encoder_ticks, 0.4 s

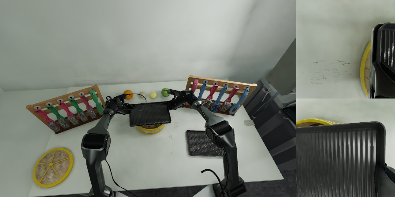R joints 18 130 -110 18 56 12, 490 -78 93, 25 35 -90, 3 -93 -36, 3. L joints -7 116 -91 -18 47 -3, 480 188 96, 34 -27 -90, 5 -95 30, 3. Camera -71 74 926, 62 -2 -79, -6 -100 -2
2252,3523,796,2253,2681,2181,3,1970,3364,1014,1844,2584,2010,3

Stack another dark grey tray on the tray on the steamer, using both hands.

2249,3531,799,2262,2675,2172,0,1972,3373,1016,1836,2589,2013,0
